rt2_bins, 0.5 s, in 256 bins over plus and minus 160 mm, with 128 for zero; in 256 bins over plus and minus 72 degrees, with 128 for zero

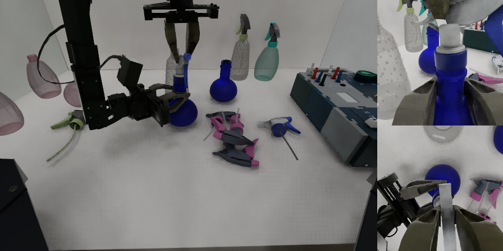R 328 13 173, 0 1 -100, 17 -98 -1, 14. L 321 12 80, 56 -83 -5, -83 -56 1, 27. Camera -116 -8 310, 80 1 -60, 1 -100 -1

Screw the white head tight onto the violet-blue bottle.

0 126 129 128 128 129 60 255 128 128 128 128 128 128 255
